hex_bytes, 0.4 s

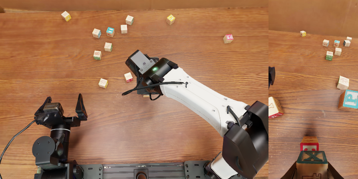R 59 682 244, 1 97 25, 100 -1 3, 29. L -232 604 173, -5 11 99, 99 -8 6, 96. Camera 790, 0 95 32, 100 0 0

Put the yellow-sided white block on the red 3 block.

8027D68EA7FF8017FFCE3800800800800800800018
